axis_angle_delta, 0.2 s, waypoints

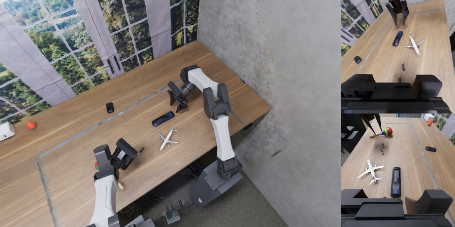R 424 -249 60, 1 76 -65, 100 -3 -1, 55. L 320 104 82, 39 -67 -63, -92 -30 -25, 39. Camera -48 97 991, 42 -28 -86, -56 -83 0

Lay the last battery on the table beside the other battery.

right position: 0.0 0.0 0.0; gripper: 5.6
left position: 0.1 0.1 0.5; rotation: 0.76 -0.56 -0.33 0.4; gripper: 4.0
